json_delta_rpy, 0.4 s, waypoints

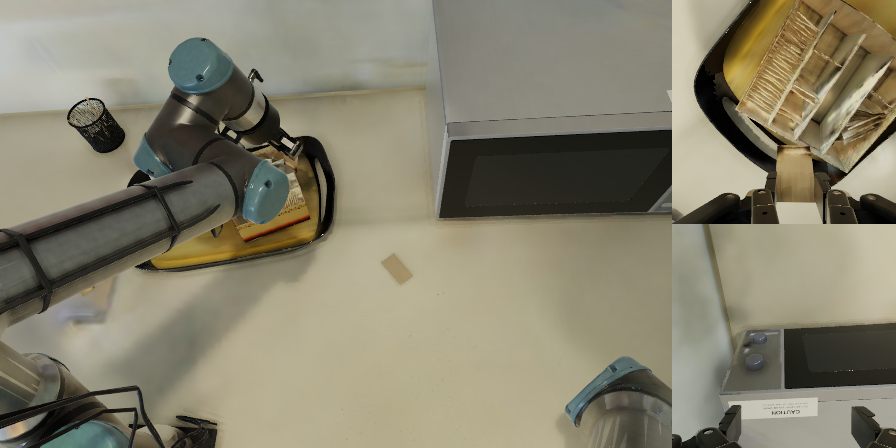R 368 -459 430, 47 0 -88, 3 100 1, 87. L 560 210 159, 28 -16 -95, 57 82 3, 34. Camera 7 0 876, 47 13 -87, 6 -99 -11

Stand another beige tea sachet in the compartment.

{"left": {"position": {"x": 13.3, "y": 27.5, "z": 5.3}, "rotation": {"roll": 4.5, "pitch": -4.4, "yaw": -3.5}, "grip": 0.00}}
